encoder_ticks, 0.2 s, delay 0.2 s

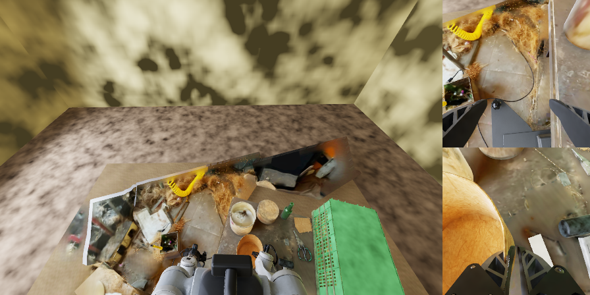R joints -122 -74 79 -113 53 37 -53, 231 -232 138, 35 -17 -92, -40 -92 2, 6. L joints 133 -81 -89 -117 -2 40 -4, 246 202 166, 54 -9 -83, -16 -99 0, 82. Camera -43 20 1444, 70 3 -71, 3 -100 -1
655,1203,2944,767,2656,2470,1451,6,3556,1132,1036,713,2026,2503,2005,82

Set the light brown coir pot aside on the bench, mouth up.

830,1246,3085,1017,2740,2468,1534,0,3556,1132,1036,713,2026,2503,2005,82
